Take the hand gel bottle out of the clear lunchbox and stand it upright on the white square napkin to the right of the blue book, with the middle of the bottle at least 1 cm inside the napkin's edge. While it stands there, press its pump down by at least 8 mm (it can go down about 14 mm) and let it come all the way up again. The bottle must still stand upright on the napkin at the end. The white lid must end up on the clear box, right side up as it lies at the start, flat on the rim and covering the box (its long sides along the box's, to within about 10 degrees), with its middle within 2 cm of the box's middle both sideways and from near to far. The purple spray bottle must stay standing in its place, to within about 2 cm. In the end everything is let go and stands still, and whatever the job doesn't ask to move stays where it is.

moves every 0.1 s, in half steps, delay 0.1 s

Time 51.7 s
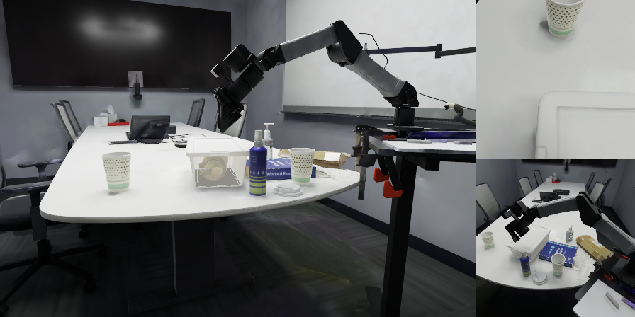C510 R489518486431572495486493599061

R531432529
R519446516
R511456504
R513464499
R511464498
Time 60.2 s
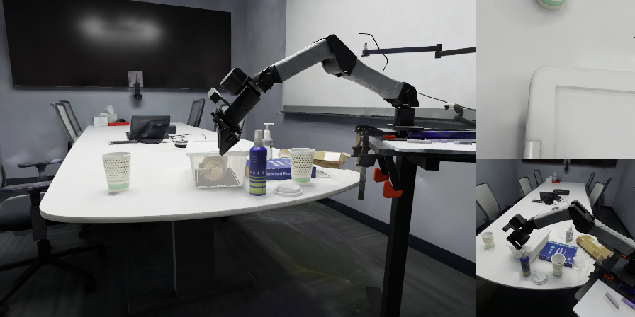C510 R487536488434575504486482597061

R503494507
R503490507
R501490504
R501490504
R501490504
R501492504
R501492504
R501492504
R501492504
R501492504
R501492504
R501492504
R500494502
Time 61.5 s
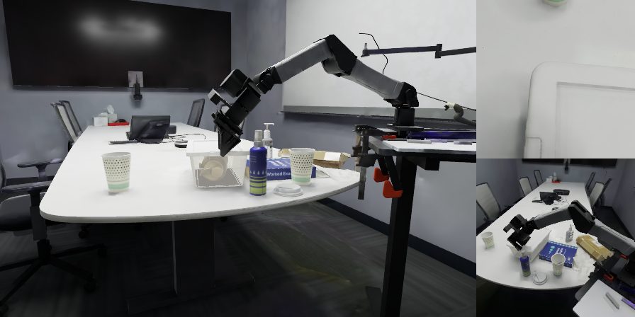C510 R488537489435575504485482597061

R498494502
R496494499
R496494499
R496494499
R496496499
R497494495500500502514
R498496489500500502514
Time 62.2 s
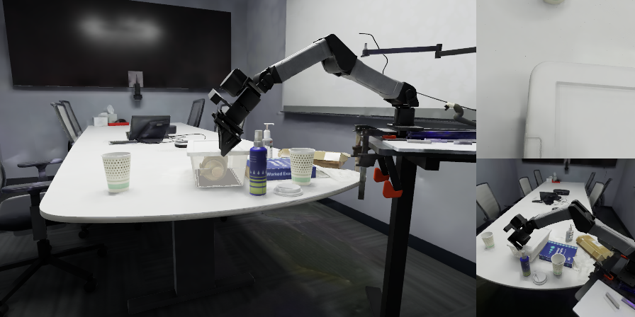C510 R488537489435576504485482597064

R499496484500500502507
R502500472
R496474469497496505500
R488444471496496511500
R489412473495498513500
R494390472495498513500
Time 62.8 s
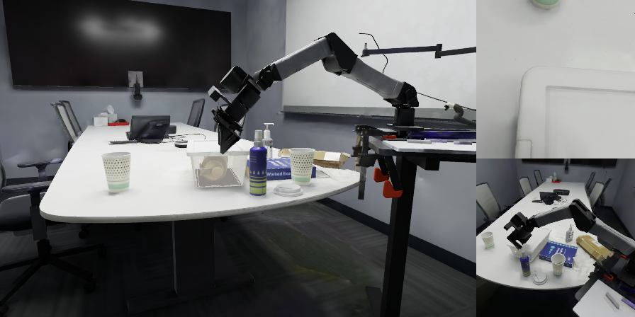C510 R487533491433574506487481597075

R513390484496496509500
R535406497497496504500
R550438504497494495500
R550462506497494493500
R533498499498494491500
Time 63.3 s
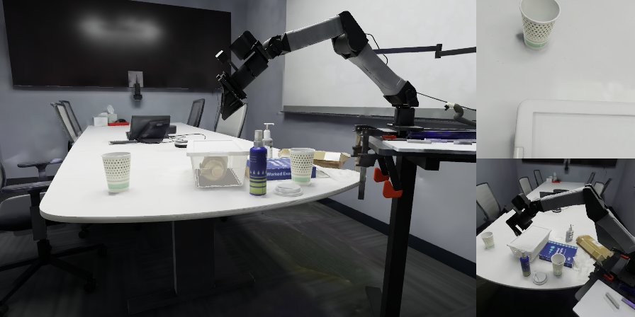C510 R490507493427568506490481598075

R521522488498494491500
R511536476498492491500
R512540470496492491500
R510536469496492491500
R509534469496492491500
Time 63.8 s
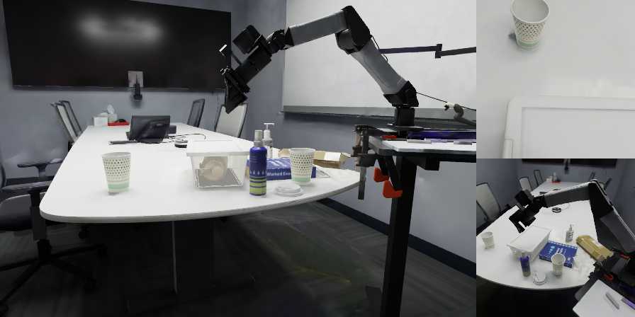C510 R492504496427568507491480598075

R507530475497494493500
R505528478497494495500
R502528480497494495500
R502526482497496495500
R501524488
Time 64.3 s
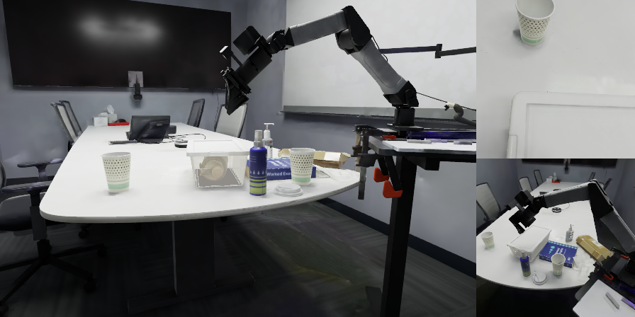C510 R493505495428569505489481598075

R501522494
R498516500
R498506502
hold
R498496502
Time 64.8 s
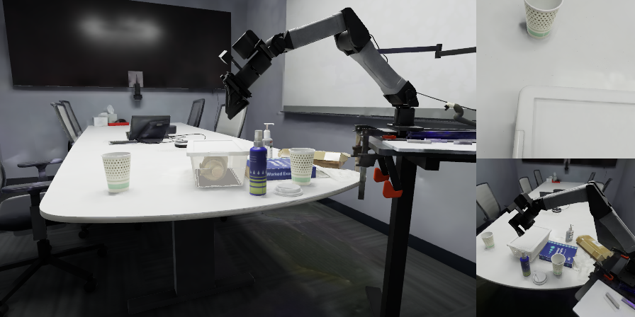C510 R493509493430571504487482597075

R498494502
R498494502
R498494502
R498494502
R498494502
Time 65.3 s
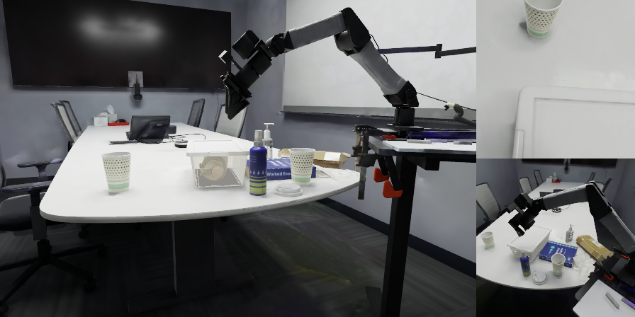C510 R493509493430571504487482597075

R498494502
R498494502
R498494502
R498494502
R498494502
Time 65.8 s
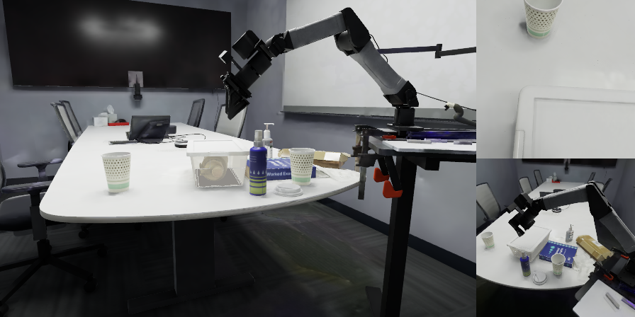C510 R493509493430571504487482598075

R498494502
R498494502
R498496502
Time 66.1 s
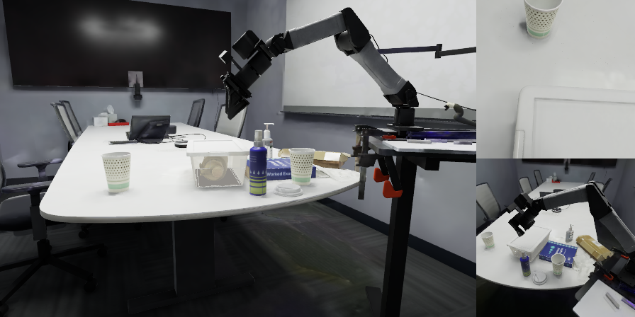C510 R493509493430571504487482598075

R498494502
R498496502
R498496502
R498496502
R498496502
R498496500
done
